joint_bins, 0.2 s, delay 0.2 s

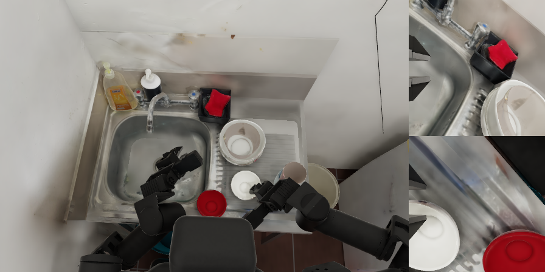R joints -39 -68 73 -134 33 19 62, 323 -164 174, 21 23 -95, 64 71 31, 32. L joints -3 18 -40 -136 -67 75 -57, 429 108 261, 73 -21 -65, -62 -61 -50, 20. Camera 43 15 1332, 39 2 -92, 6 -100 1

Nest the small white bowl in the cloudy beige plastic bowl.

128 127 128 128 128 128 127 0 128 128 128 128 128 128 128 52
